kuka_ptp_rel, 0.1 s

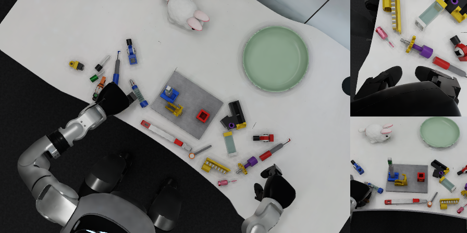R joints -6 -59 8 -1 -18 21 22, 288 -282 69, 1 34 -94, 100 -2 1, 21, tips -10 61 133, -11 90 131, -47 33 64. L joints -4 46 -26 -3 54 4 -10, 277 186 8, 1 0 -100, 86 -52 0, 15, tips 4 71 122, 6 93 129, 44 39 55. Camera 242 -26 1392, 6 4 -100, 50 -87 0

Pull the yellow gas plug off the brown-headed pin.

R: GRIP(18.4)
L: PTP_REL {A1 0.06, A2 0.00, A3 0.01, A4 -0.06, A5 0.09, A6 0.02, A7 0.11}
L: GRIP(28.7)
